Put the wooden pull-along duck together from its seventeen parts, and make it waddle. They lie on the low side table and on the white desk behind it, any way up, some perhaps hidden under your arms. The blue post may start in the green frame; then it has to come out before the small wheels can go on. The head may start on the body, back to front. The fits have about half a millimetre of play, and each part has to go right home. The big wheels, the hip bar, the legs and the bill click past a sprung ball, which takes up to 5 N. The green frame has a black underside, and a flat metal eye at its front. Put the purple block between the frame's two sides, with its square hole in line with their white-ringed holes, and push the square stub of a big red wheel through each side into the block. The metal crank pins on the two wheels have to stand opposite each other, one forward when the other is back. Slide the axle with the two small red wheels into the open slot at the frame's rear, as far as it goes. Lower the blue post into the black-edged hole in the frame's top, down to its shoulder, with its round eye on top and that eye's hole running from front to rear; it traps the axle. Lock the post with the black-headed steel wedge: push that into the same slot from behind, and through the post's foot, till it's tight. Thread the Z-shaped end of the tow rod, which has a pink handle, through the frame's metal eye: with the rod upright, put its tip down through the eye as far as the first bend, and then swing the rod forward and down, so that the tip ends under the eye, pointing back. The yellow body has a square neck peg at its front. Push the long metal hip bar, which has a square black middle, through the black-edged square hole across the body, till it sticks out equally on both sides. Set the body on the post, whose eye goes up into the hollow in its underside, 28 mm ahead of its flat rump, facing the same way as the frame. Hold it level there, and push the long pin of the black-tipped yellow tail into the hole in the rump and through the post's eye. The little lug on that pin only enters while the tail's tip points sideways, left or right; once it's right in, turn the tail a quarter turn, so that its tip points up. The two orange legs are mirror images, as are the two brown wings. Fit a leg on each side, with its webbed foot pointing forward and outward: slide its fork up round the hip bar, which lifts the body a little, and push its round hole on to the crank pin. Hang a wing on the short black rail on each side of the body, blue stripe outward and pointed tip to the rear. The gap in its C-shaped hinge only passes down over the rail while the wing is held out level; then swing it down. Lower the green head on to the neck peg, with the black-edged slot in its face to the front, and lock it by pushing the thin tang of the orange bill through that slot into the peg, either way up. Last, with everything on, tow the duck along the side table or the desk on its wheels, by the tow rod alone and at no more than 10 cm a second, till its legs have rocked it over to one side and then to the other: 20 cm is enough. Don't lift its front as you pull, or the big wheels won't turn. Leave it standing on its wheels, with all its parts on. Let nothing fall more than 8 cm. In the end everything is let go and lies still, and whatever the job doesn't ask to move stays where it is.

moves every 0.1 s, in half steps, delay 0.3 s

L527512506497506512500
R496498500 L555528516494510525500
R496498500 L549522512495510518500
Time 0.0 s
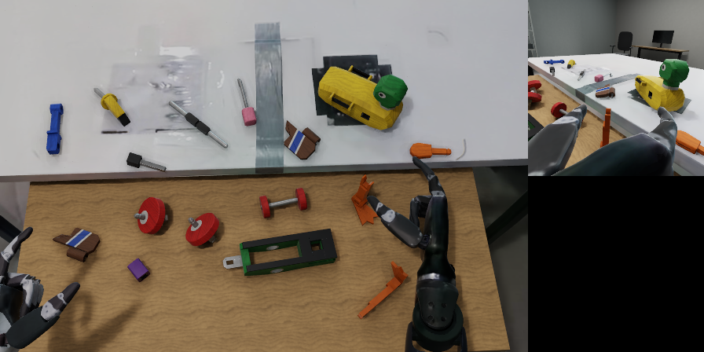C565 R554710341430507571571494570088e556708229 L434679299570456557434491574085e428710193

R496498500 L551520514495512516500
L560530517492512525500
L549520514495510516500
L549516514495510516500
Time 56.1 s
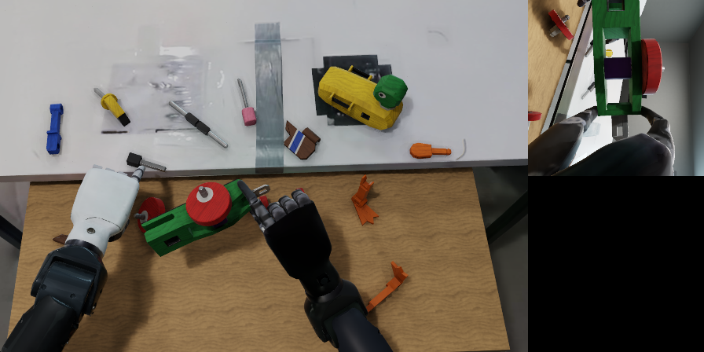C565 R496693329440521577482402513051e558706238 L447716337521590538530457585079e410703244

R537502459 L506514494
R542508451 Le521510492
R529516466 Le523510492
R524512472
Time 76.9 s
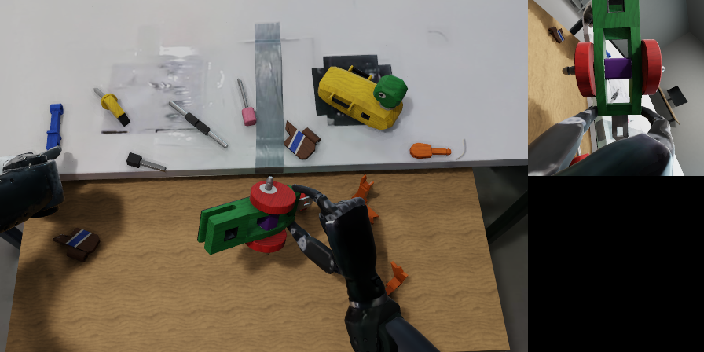C565 R513698326420519557520419555051e580700239 L408717359514552584405531497047e398643286

hold
hold
L503508508
L503514514
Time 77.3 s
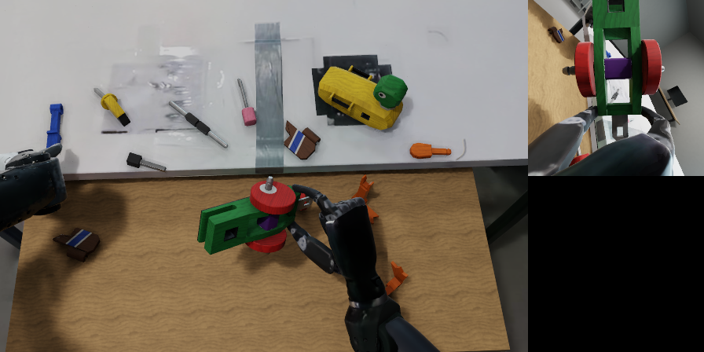C565 R513698326420519557520419555051e580700239 L408716360514552585405530497047e399642287

L505518514
L505518512e525494516
L504520506e527490518
L503508508
L505500514
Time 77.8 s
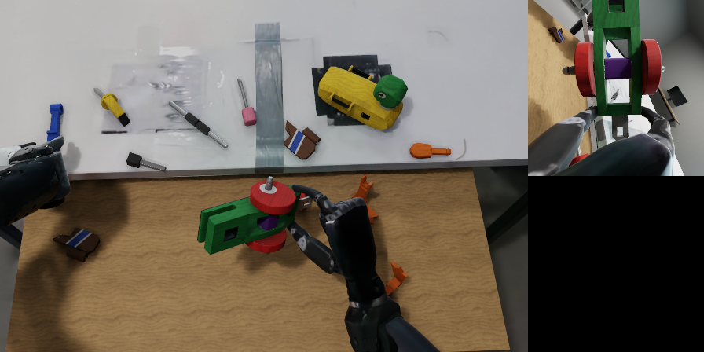C565 R513698326420519557520419555051e580700239 L409717363513550585405531497047e401642289

L503506512
L501508510
L502508504e517492509
L502508498e513490507
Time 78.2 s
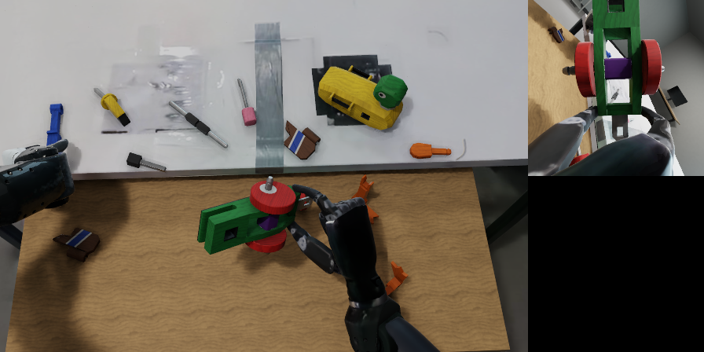C565 R513698326420519557520419555051e580700239 L409720364513551585405530497046e405642291

L502504498498504502460
L502502500500502500460
L500502498498502500483
L498502498498500500485
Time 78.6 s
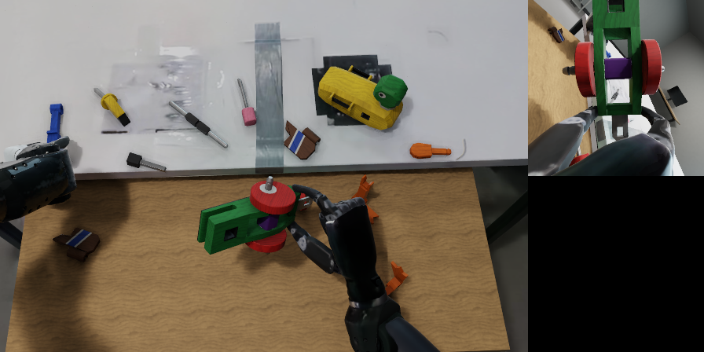C565 R513698326420519557520419555051e580700239 L409720365514551585405531497033e407641292

L500502498500500500485
L500502500500500500485
L500502498
L500500500
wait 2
L496476496500502500490
L494454494500504502490
L487450485500516502490
L482456475502530500490
L481474465500534500490
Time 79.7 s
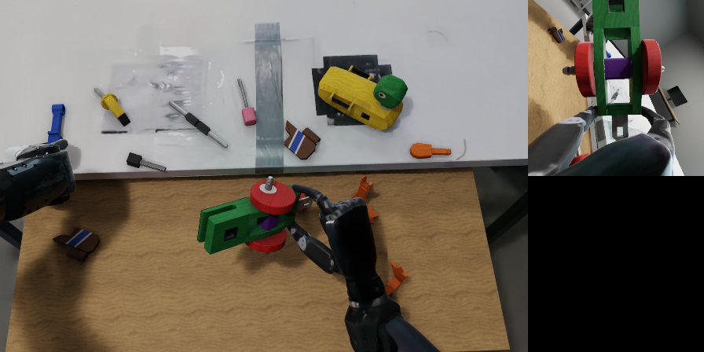C565 R513698326420519557520419555051e580700239 L410719365515552584405531498019e406640292

L483486461498534500490e456460471
L495494464498536500490e464468475
L499492466500536502490
L502494468500536500490
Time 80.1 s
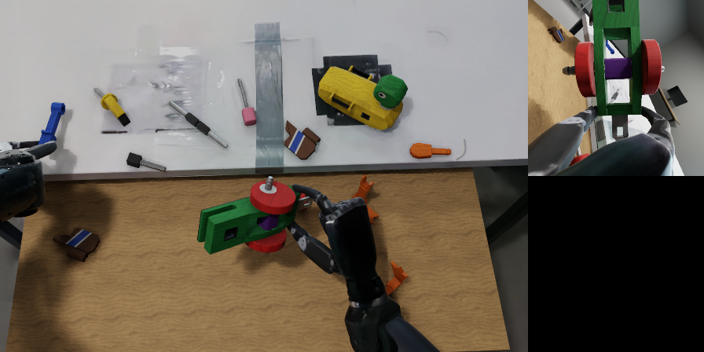C565 R513698326420519557520419555051e580700239 L409713360532551580407531518019e398632287

L504498468500536500490
L504502468500534500490
L508506467500534500490
L510506471500534500490
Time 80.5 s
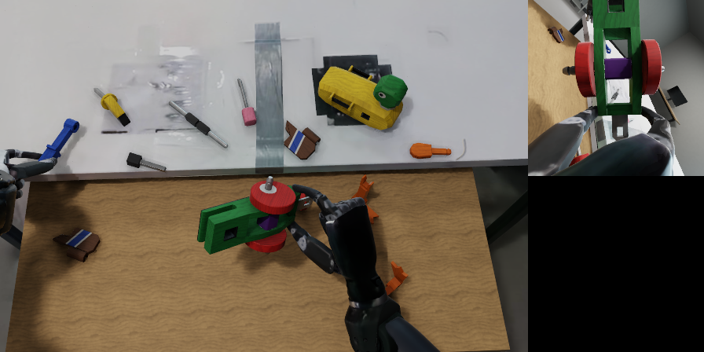C565 R513698326420519557520419555051e580700239 L412713353553552567415531543019e392628283

L512508471500534500490
L518510473500536500490e483508483
L522512472500536498490e485512487
L522518470500534498490
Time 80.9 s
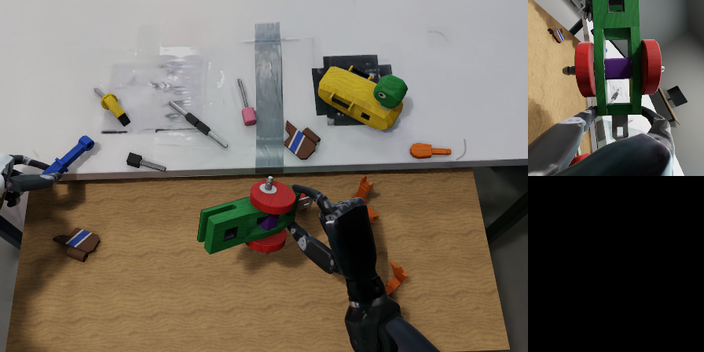C565 R513698326420519557520419555051e580700239 L415714348568552551429530564019e389627280

L520518470500534500490
L524520470498536500490
L528520472500536500490
L532522475500536500490
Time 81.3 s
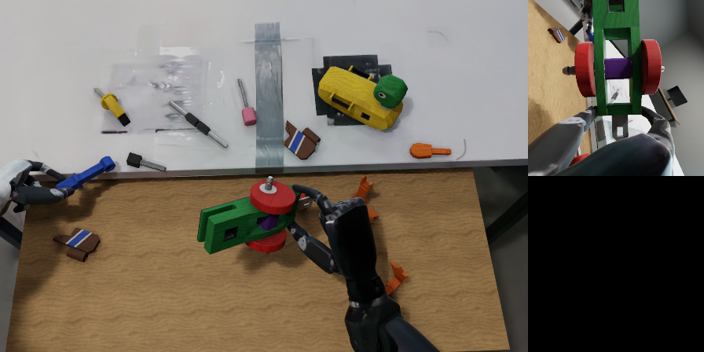C565 R513698326420519557520419555051e580700239 L421716342580551531449531581019e387629278

L536524473498538500490
L540526475500538500490e504534504
L542528475500538500490e504540502
L546534474498536498490
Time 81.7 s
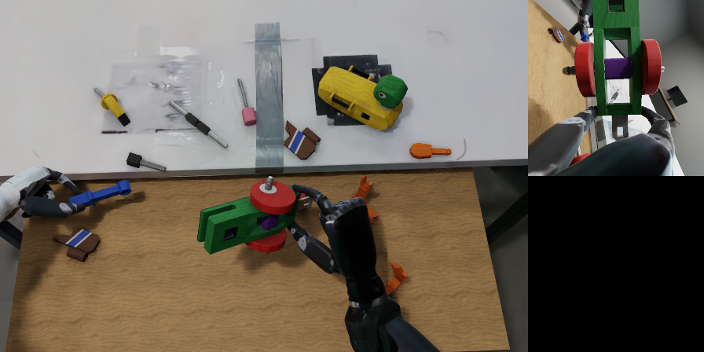C565 R513698326420519557520419555051e580700239 L427719337585551509472531591019e388631279

L546534474498534500490
L535524485500522500490
L531520492500516498490e506532502
L527522492500514500490e504536498
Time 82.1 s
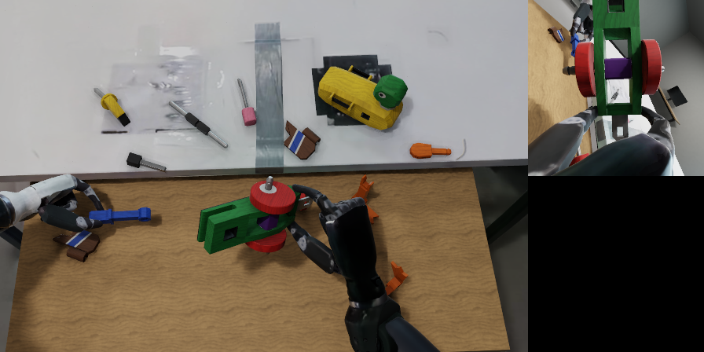C565 R513698326420519557520419555051e580700239 L434724332584552486497531595019e390637281

L523524492500510498490
L519524490498510500490
L517520493498508500490
L516510497500506500490e500522496
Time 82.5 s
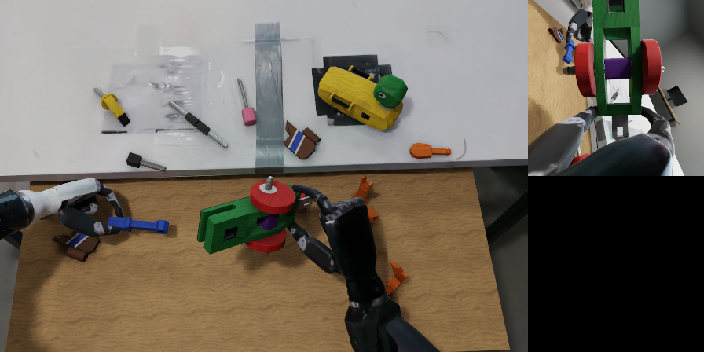C565 R513698326420519557520419555051e580700239 L441727330582552476509530595019e392642282

L510512497e495526490
L502516500
L498522496
L498522496
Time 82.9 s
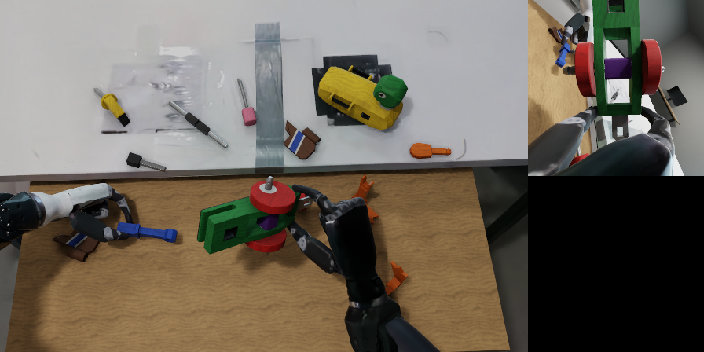C565 R513698326420519557520419555051e580700239 L444730329581552471515530594019e393645282

L502516496
L502508498e497518492
Le495514492
hold
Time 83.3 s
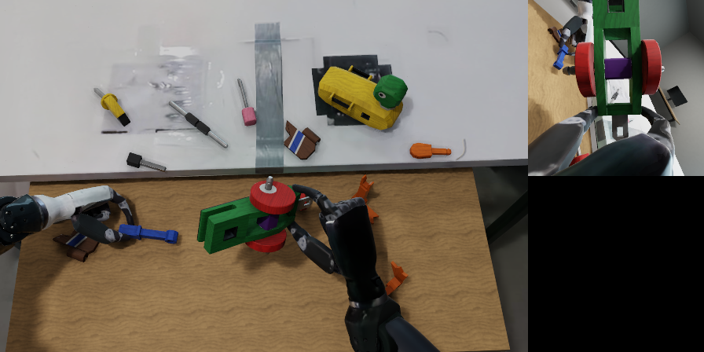C565 R513698326420519557520419555051e580700239 L444733329581552472513531594019e393648282

L494506496
L494504498
hold
hold
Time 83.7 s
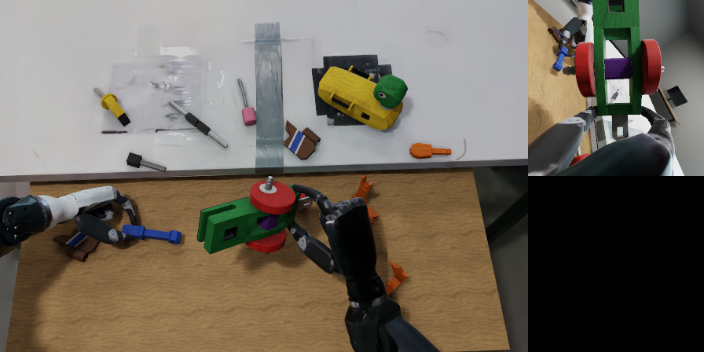C565 R513698326420519557520419555051e580700239 L445733329581551471514530594019e393650281

hold
L498504498502500500490
L496508498504498498490
L494510496504496498490
L494510494502496500490
L498504498
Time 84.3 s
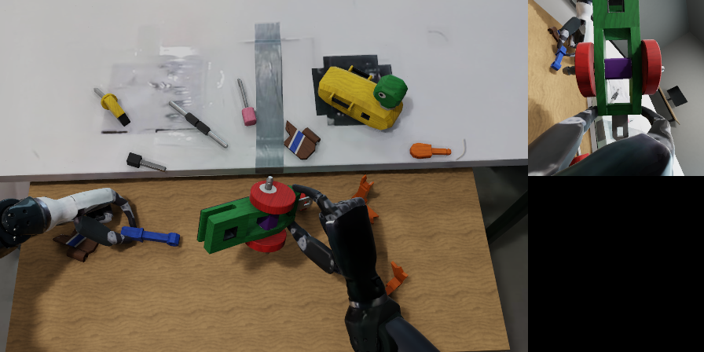C565 R513698326420519557520419555051e580700239 L444734329581552471514530594019e393651281

Le493510490
Le493510492
hold
hold
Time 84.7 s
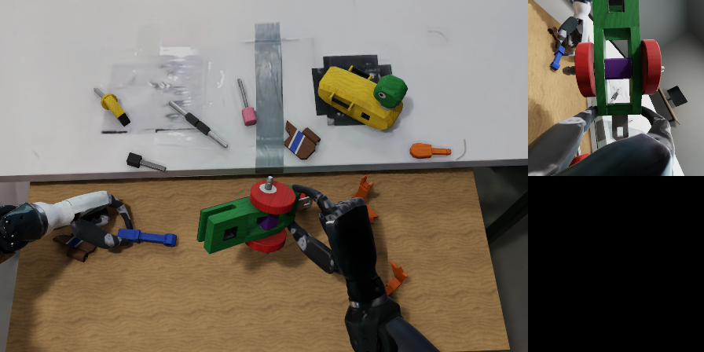C565 R513698326420519557520419555051e580700239 L443736329581553474512529595019e392652280

hold
hold
hold
R513500509495504514490
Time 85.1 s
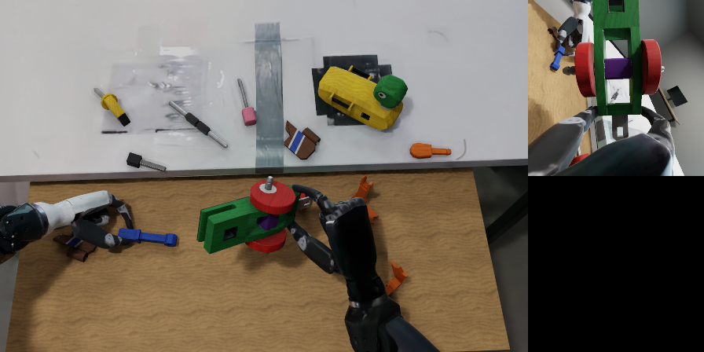C565 R513698326420519557520419555051e579700239 L443736328581552474512529595019e391653279

R523500518490506529490
R530502524487508535490
R524502522487508533490
R524500520488508533490
R524500520489506535490 Le493510490
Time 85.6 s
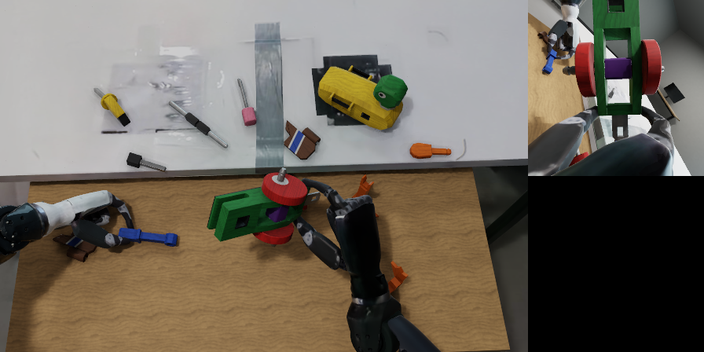C565 R517698329420512559531424557051e578700239 L443735329581552474512528595019e391653279

R524502520487506535490 Le493512490
R524502522487508533490
R522500520488506533490 L498504496
R520500521488506533490
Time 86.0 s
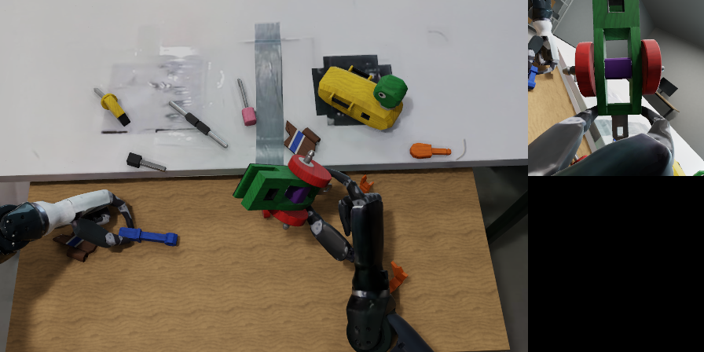C565 R523697334422499563551439561051e574702239 L443735329581552474512528595019e391653278

R520498521488506533490
R518492521489506535490
R518492521489504535490
R518494521488504533490
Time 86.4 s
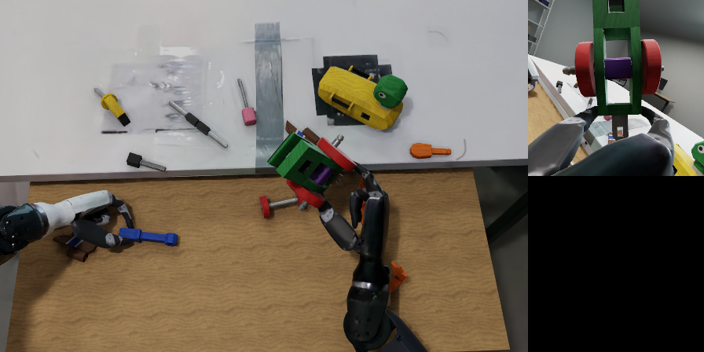C565 R528697338428487569567458562051e570703239 L443736329582552474512528595019e391654277

R509496513493502519490 L500500500500500500517
R498496504e484504497 L500500500500500500517e496508494
R492496501e488504497 L500500500500500500513e496508494
R494500498
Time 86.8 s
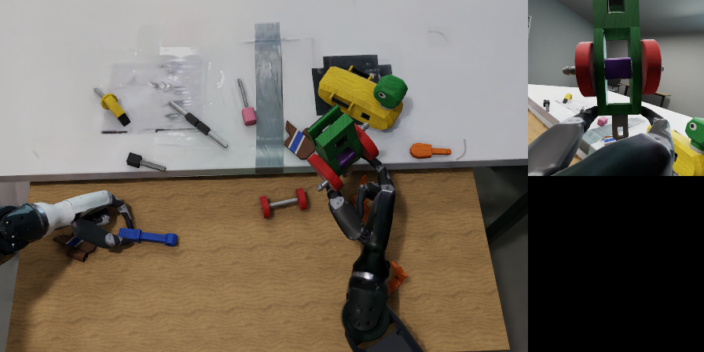C565 R533697343436478573577480561051e567704239 L443736329581552474512528595019e390654277

R496502496
R496502498
R496502498
L492480505
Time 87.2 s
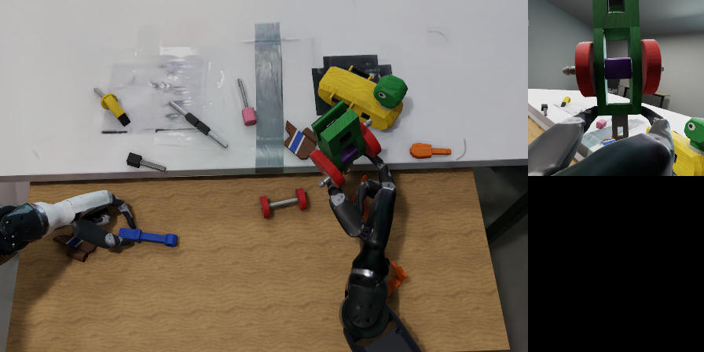C565 R533696343436476573577481561051e565704239 L443735329581552474512528595026e390655277

L485460507
L507446512507496491496
L536436519515492485500
L539456511511494487500
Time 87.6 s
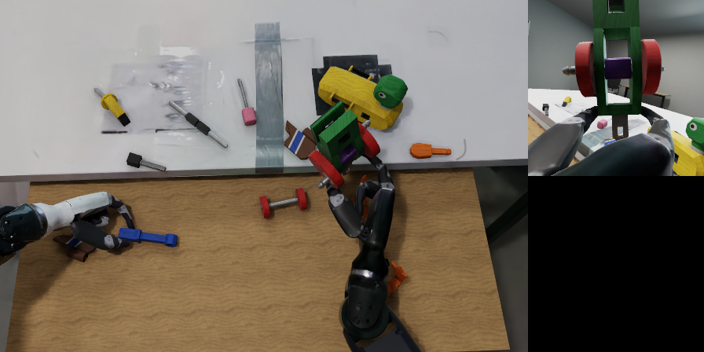C565 R533696343436476573577481561051e565704239 L442735328581552473512530595026e389654276

Re487504493 L546464504509496487500
Re485506493 L559464506511494485500
L570460501513494481500e499518492
L548474498509496487500e499518492
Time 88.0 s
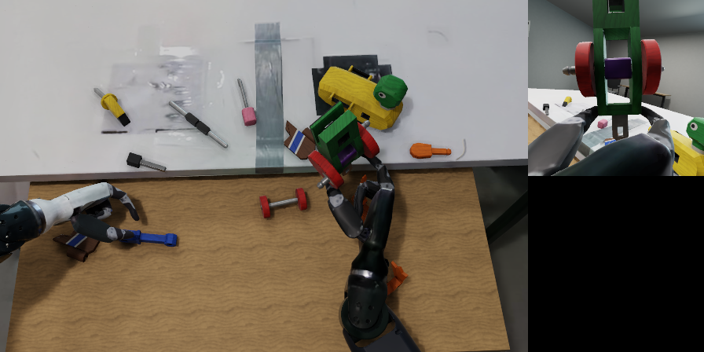C565 R532696343435477573576481562051e565704239 L447726329586547480511523597026e387651275

L546478496507496487490
L556474500509494487490
L570464501513494483500
L554474496507498485500
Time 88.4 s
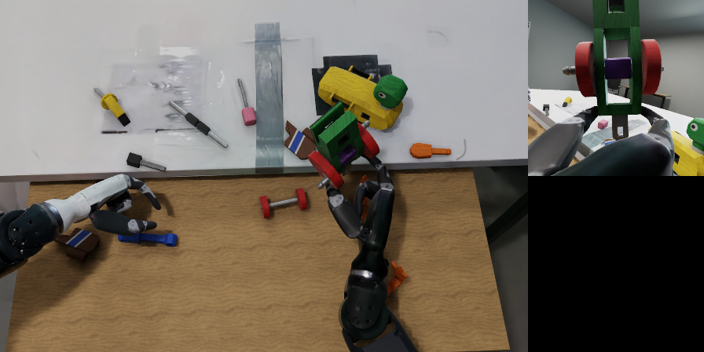C565 R533696343436476573577481561051e563705238 L457719331591540487508514599024e386653274

Re485504493 L550478496507496487494
Re485504493 L558470502511492485494
L572462500513494481500
L554476494507500487500
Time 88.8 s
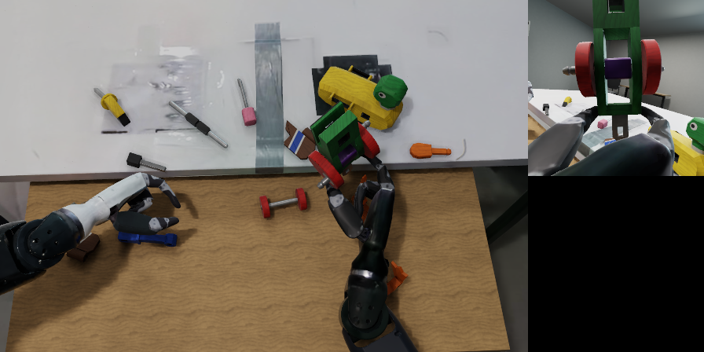C565 R533696343435477573576481562051e563705238 L467713331594533493505507600016e388655274

L552478496507498487500e518532501
L558470502511494485500e524538502
L572462500513492481500
L554478494505498486500
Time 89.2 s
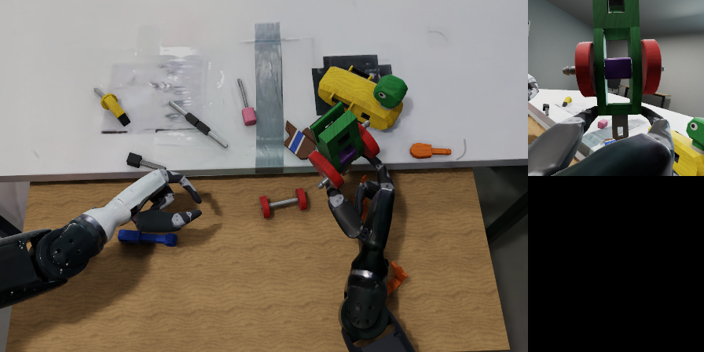C565 R533696343436476573577481561051e562706237 L477708331597524499502500600011e391659276

L554476496507498485491
Re488504495 L560468501511494485491
Re486504495 L574460500513494481500
L556474494507498487500
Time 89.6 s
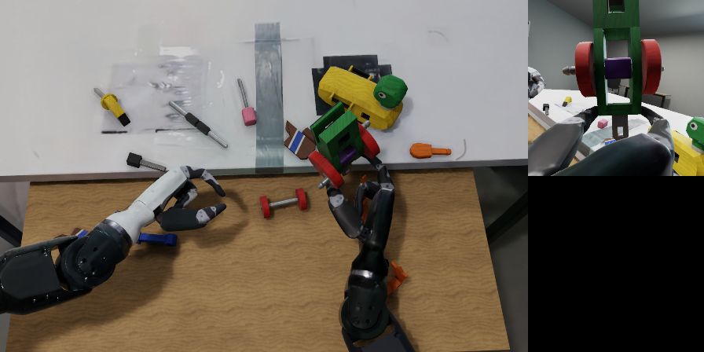C565 R533696343436476573577481561051e561706237 L487702332599515504497493600006e395665277

L554476496507498487500
L558470502511494485500
L568464503513494481500e557546506
L554476498507496487500e542536501
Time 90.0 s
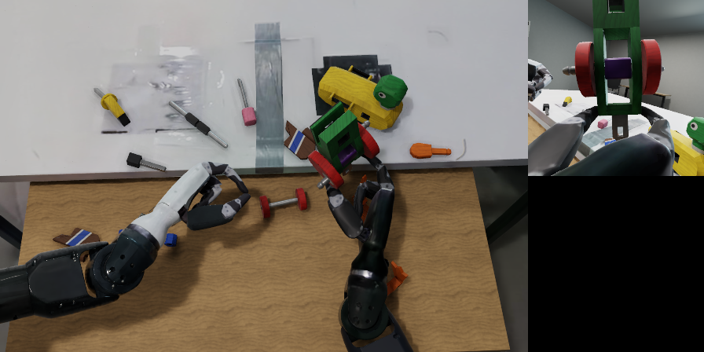C565 R533696343436476573577481561051e560706236 L497697332599506509492487599000e402670279

L542484499505496490500
L536482499507496489500
L534480501505496490500
L534484499503498492500
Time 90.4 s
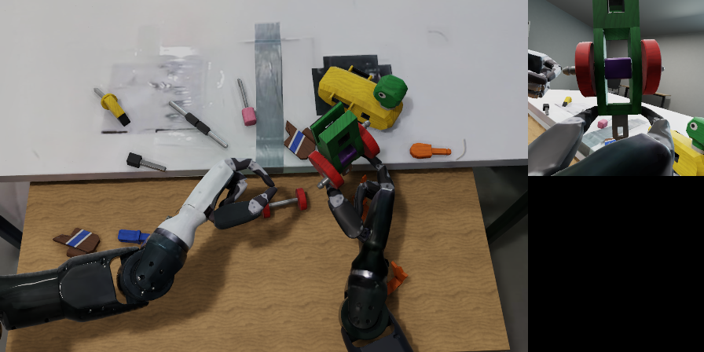C565 R533696343436476573577481561051e560706236 L506691332599496512487481597000e409675280

Re488502495 L526486500506498494500
Re486502495 L520486502506498494500
L518488503504498494500
L518488501502498494500
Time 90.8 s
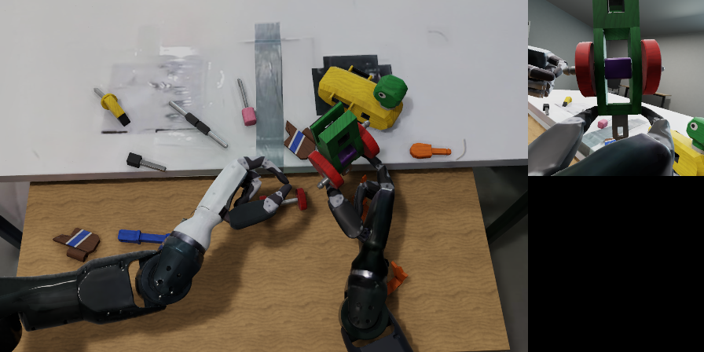C565 R533696343435477573576481562051e560706236 L512689333599491514484478596000e414678280

L518488501504498494500
L516488501504498494500
L512492501
L506494500e508512493
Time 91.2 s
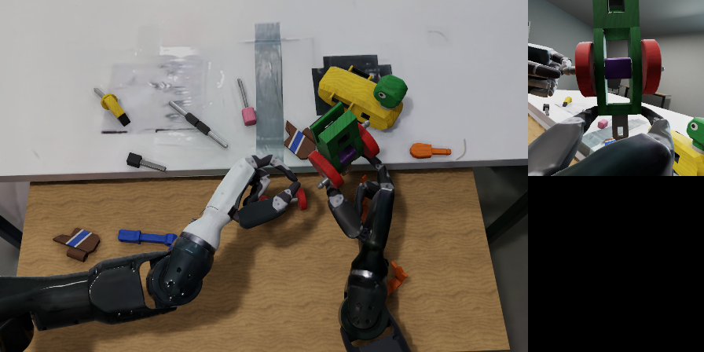C565 R533696343436476573577481561051e558706236 L515687333598489515482477596000e417680281

L502494502e503510492
hold
hold
hold
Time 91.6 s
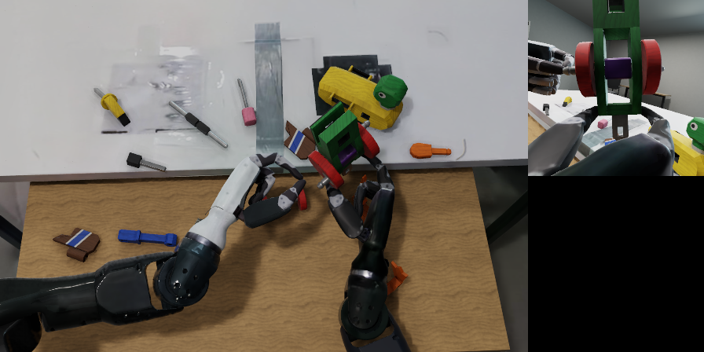C565 R533696343436476573577481561051e558706236 L516685333598486516481476595000e419681281

hold
hold
hold
hold
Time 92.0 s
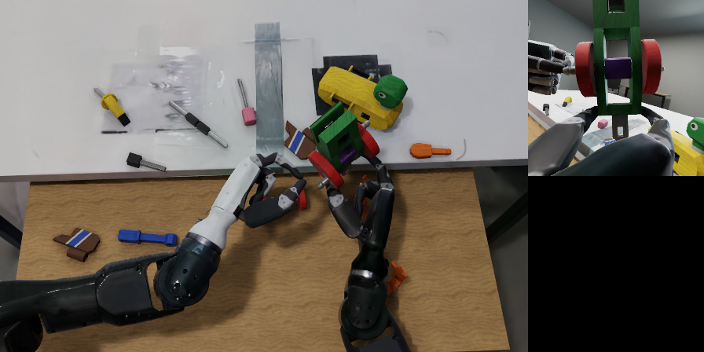C565 R533696343436476573577481561051e558706236 L516685333598485516481476595000e419682280

L506500504
L511498509498500500500
L517496511
L517494511496500498500
L517492511
L517490509
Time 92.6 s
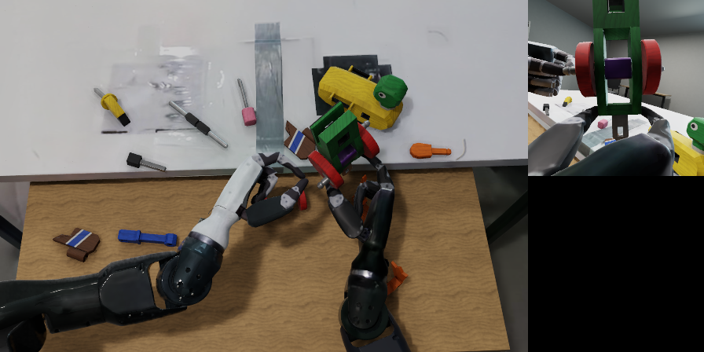C565 R533696343436476573577481562051e558706236 L517686334598486516481477595000e420682280

L513492509
L511492507
L509492507
L511492507
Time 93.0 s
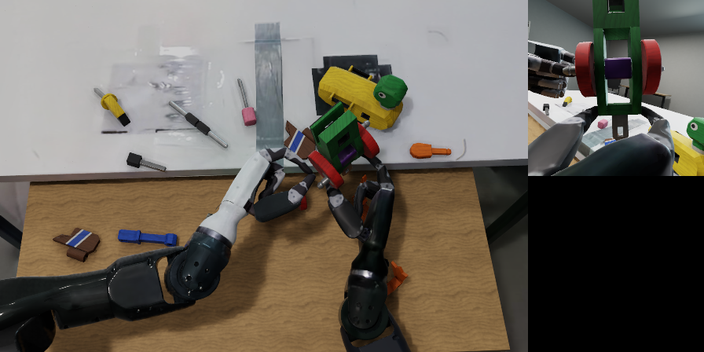C565 R533696343436476573577481562051e558706236 L520686335598485517480478596000e423682281

L511492507
L509492507
L506492506
L504494504
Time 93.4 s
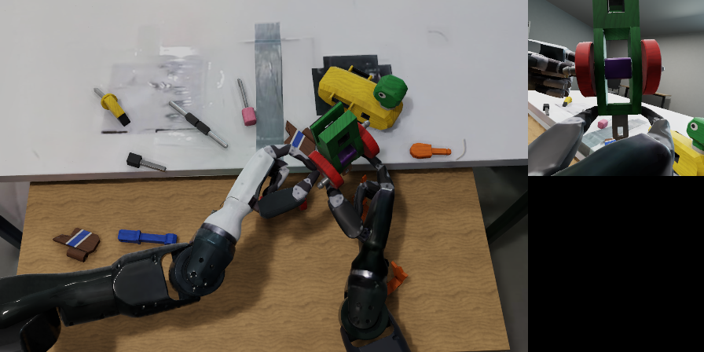C565 R533696343436476573577481561051e558706236 L521685336598485517480478596000e425682282

L494498496
L485502489
L485504491
L481504491
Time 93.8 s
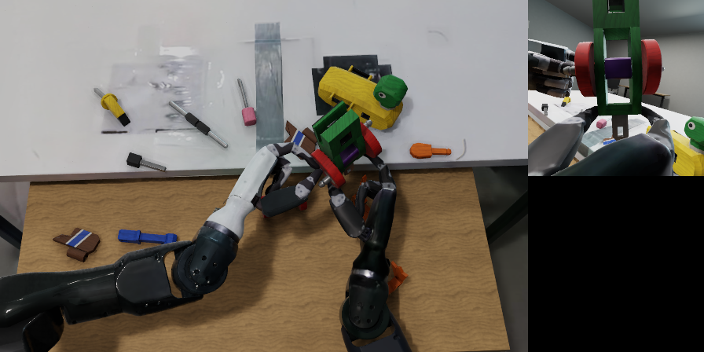C565 R533696343436476573577481561051e558706236 L522685337598486516481479596000e425682282

L481504491
L483502491
L483504491
L483502491
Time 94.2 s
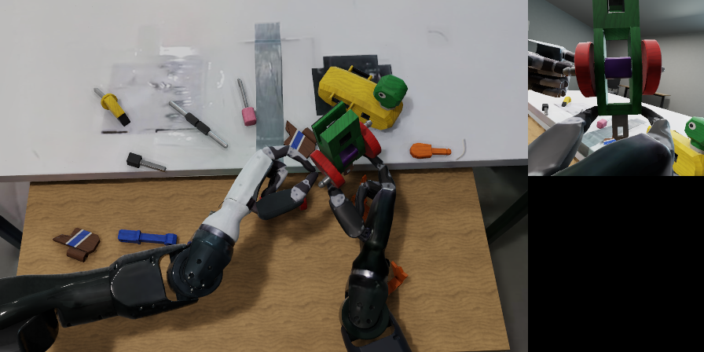C565 R533696343436476573577481561051e558706236 L520685335598485516481479596000e423682282

L483502491
L485502493
L492502497
L494500498
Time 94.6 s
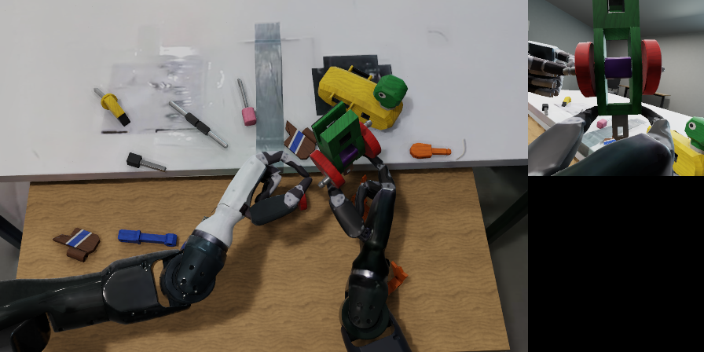C565 R533696343436476573577481561051e558706236 L518686334598485516481479596000e421682280

hold
hold
hold
hold
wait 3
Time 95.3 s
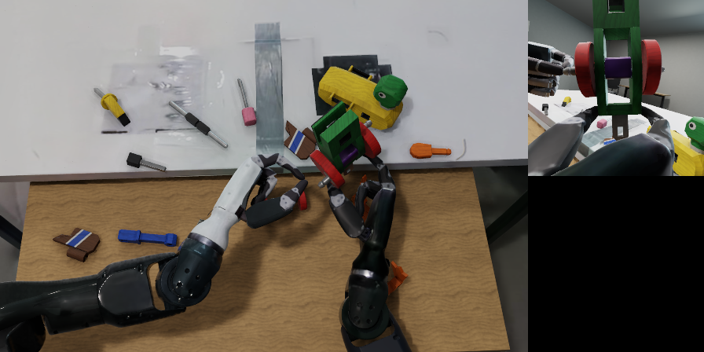C565 R533696343436476573577481561051e558706236 L517686333598485517481479596000e420682280

hold
L488528505497498510518
L475554510494494523518
L471556510494494525513
L469556510494494525523
L467562513494492527522
